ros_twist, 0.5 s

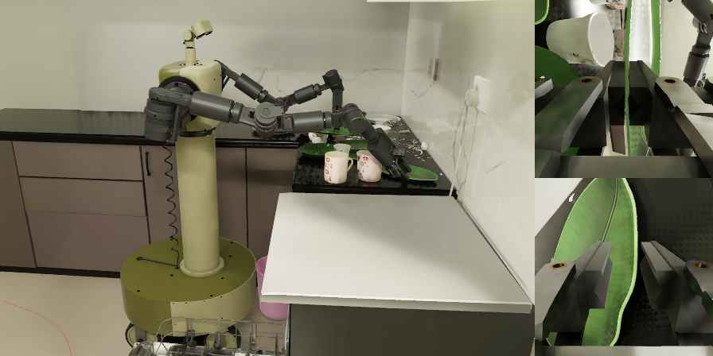R 799 -158 874, 63 33 -71, -25 -77 -58, 24. L 561 108 965, -3 -95 -31, -7 -31 95, 3. Camera 480 -1775 1431, -10 93 -34, 99 11 0

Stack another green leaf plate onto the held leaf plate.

right_twist: {linear: {x: 0.007, y: 0.006, z: -0.007}, angular: {x: 0.00, y: -0.01, z: 0.00}}
right_gripper: {position: 0.000}
left_twist: {linear: {x: 0.000, y: 0.000, z: 0.000}, angular: {x: 0.00, y: 0.00, z: 0.00}}
left_gripper: {position: 0.000}
